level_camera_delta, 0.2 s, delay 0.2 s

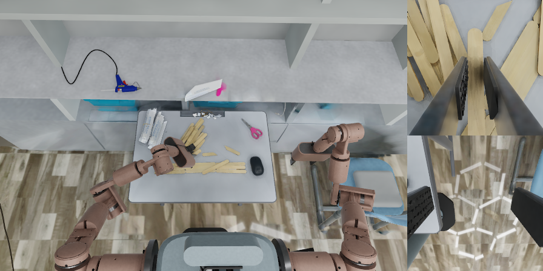R 472 1179 410, 0 100 3, 100 0 0, 82. L -30 1260 473, 38 88 27, 55 2 -83, 15. Camera 1311, 2 91 42, 100 -2 0

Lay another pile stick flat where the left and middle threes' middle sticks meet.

R503500500500500500500 L490503460498502499497
